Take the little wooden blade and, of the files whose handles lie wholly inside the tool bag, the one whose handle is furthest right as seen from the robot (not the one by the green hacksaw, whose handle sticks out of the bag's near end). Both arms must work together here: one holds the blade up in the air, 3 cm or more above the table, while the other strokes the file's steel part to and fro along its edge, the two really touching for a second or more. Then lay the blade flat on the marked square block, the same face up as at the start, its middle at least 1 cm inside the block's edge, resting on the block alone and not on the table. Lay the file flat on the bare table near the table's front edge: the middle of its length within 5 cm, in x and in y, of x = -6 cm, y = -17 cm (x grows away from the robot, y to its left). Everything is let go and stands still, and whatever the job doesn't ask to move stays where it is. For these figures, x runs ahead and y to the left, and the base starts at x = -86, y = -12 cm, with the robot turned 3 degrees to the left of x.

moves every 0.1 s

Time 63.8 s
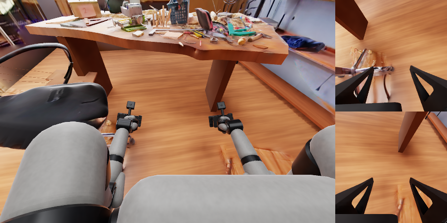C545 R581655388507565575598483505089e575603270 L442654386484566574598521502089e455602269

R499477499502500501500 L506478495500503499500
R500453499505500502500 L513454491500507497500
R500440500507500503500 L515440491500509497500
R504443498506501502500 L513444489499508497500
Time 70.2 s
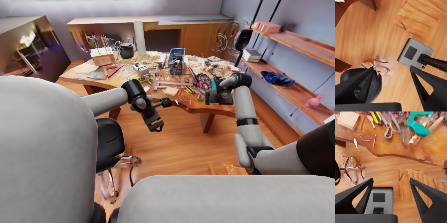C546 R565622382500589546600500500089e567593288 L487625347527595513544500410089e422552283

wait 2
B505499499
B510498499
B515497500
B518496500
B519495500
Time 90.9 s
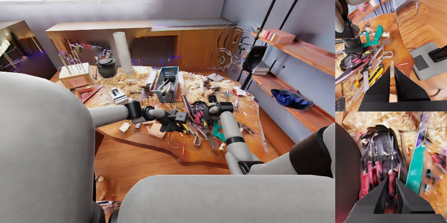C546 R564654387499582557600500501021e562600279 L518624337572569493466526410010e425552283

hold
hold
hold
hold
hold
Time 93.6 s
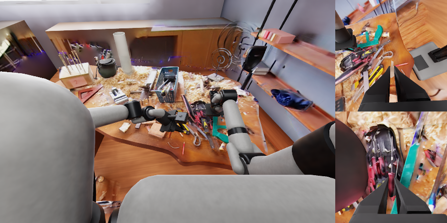C546 R564644381499590543600501500015e563597283 L518624337572569493466526410010e425552283

R500490476502498500490
R499483479505497500490
R498476482508496501490
R497474483509494502490
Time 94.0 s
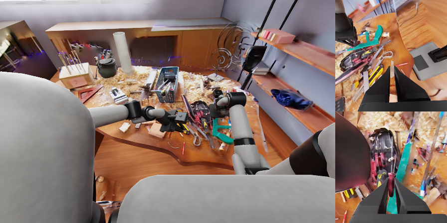C546 R565636375497586552600501503015e566602275 L518624337572569493466526410010e425552283

R496480487507494502490
R497488489504496502490
R496495493502498502490
R496499495
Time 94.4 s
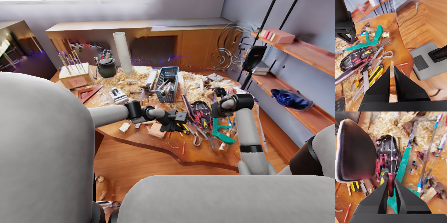C546 R565631372493582557600503508015e569604270 L518624337572569493466526410010e425552283

R498500497
R498500498
R498499498
R498499498
R499499498
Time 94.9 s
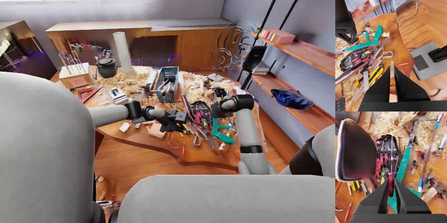C546 R564631372493582557600503508015e569604269 L518624337572569493466526410010e425552283

hold
hold
hold
R493500488499493503490
R486501478498487506490
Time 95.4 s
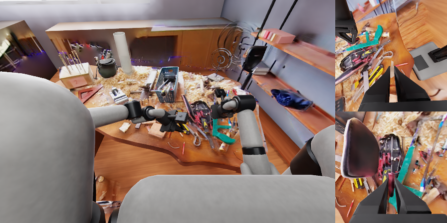C546 R562630369486582556599507514015e572604267 L518624337572569493466526410010e425552283

R486503471498484507490
R486504470498484508490
R487503471498484508490
R489502472498485507490
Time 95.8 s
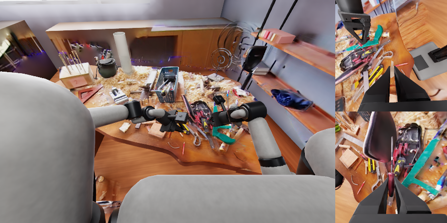C546 R556632359467581549593518533015e582603259 L518624337572569493466526410010e425552283

R488501472499485507490
R487501472499484508490e535482482
R487502472499484508490e536479484
R490502472499485506490
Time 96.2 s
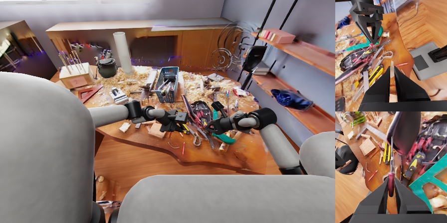C546 R549632346445576536578530555015e596597251 L518624337572569493466526410010e425552283

R488502472498484507490
R486501471498484508490
R485500476499486507490
R483499481499488506490e515484498
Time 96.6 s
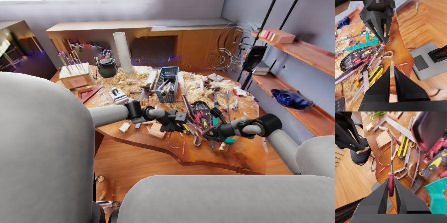C546 R543633336432570522562539568015e604591247 L518624337572569493466526410010e425552283

R486498488499492504490e512486502
R488498492500494502490
R490496498501496501490
R489496498500496502490
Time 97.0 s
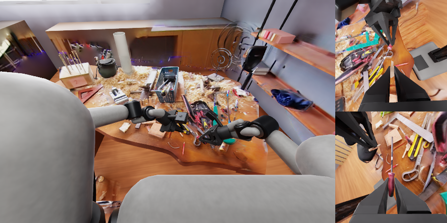C546 R538633332428567516555542572015e606588248 L518624337572569493466526410010e425552283

R491496499500497502490
R492496500501497501490
R495497500e505492506
R495497502501498501490e506491506
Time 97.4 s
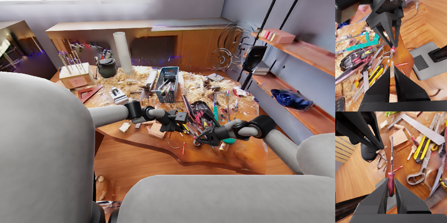C546 R534631330425565512550544575015e607587249 L518624337572569493466526410010e425552283

R496498502
R495498502501499500490
R496498501
R499498503
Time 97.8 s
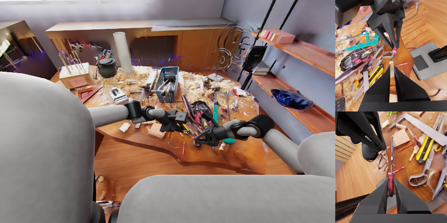C546 R533631329425565511549544575015e607586251 L518624337572569493466526410010e425552283

R501498504e503494504
R501498504e503494504
R502499504
R502500503
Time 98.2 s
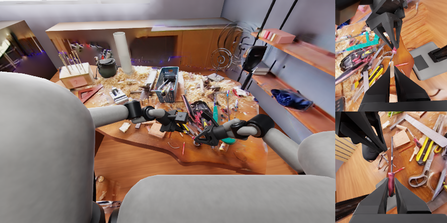C546 R532631330424565511549544575015e608585251 L518624337572569493466526410010e425552283

R501500502
R500499502
hold
hold
